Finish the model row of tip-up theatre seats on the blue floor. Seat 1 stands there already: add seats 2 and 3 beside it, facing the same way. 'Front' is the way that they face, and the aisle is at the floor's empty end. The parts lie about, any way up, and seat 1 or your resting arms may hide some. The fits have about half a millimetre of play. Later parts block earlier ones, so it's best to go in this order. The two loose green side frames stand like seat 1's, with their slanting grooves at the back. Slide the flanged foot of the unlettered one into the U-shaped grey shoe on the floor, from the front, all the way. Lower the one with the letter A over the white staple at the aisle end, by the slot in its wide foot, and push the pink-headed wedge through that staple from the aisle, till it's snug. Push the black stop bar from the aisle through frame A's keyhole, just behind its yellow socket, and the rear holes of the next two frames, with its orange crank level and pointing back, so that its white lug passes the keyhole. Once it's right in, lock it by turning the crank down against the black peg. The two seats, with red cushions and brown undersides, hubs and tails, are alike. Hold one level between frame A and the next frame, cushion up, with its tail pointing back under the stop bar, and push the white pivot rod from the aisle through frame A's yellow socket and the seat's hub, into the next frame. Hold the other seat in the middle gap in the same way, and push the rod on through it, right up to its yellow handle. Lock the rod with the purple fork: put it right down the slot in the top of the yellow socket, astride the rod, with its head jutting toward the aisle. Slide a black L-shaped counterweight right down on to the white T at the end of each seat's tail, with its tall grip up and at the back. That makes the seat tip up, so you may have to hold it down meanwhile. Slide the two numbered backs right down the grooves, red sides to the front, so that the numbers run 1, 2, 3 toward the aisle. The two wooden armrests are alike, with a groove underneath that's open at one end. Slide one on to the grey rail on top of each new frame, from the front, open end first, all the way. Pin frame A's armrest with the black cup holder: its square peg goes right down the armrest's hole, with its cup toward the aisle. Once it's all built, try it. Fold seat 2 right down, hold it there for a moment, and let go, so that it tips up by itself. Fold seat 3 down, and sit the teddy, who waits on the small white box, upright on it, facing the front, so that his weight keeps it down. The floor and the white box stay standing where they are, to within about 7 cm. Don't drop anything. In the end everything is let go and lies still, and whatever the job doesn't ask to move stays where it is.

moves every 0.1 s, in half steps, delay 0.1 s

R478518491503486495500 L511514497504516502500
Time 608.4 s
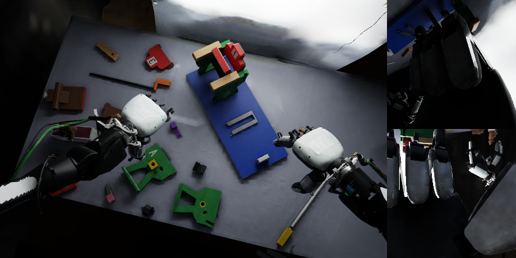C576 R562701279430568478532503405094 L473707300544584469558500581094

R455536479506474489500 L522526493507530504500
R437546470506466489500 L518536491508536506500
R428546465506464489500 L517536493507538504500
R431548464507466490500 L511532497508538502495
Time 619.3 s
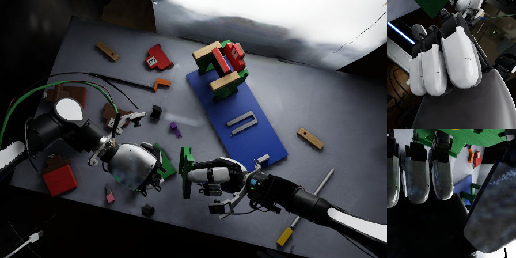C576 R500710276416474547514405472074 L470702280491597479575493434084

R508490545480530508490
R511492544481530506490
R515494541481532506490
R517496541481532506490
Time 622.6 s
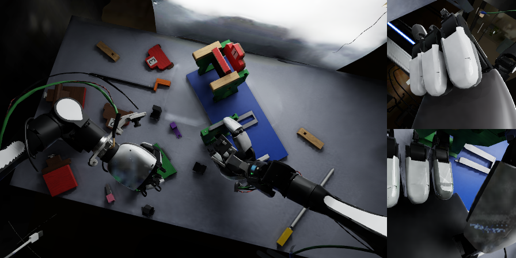C576 R521716306496513599526404513074 L470702280491597479575493434084

hold
R504506502503502499490
R505510503504502500490
R510512503
R514508503
R515506506
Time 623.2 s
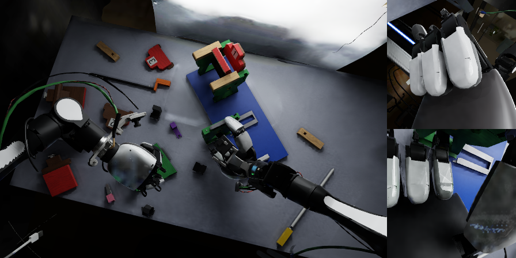C576 R522717306496510599527404510074 L470702280491597479575493434084

R517506507
R521506507
R523506507
R521506507
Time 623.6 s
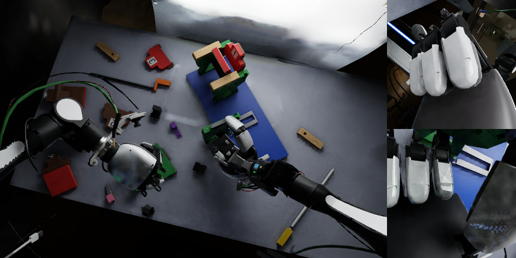C576 R522716307495510599528405511074 L470702280491597479575493434084

R521506507
R520508506
R518508505
R518506505
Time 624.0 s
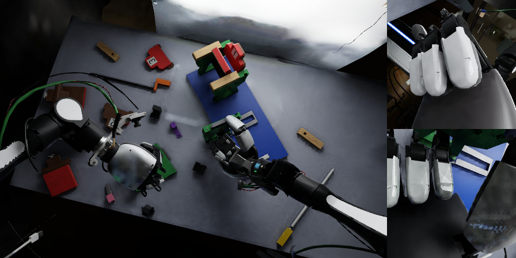C576 R523716307495510599528405511074 L470702280491597479575493434084

R518506505
R516506504
R516506504
R513504505
R513504505
R512504502
R511504501
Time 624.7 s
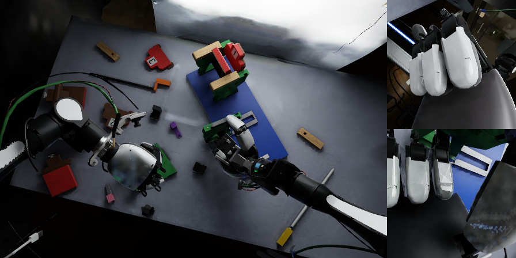C576 R523716307495509599528405510074 L470702280491597479575493434084

R509504500
hold
R490498497
R490498497
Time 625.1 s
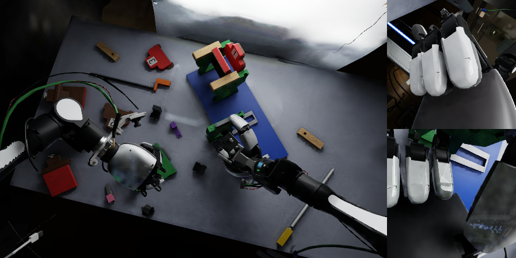C576 R526717308497510599526404510073 L470702280491597479575493434083

R490498497
R490498497
R492498498
R492498498
R492498498
R493498496
R493500496
R496500498
R502500501
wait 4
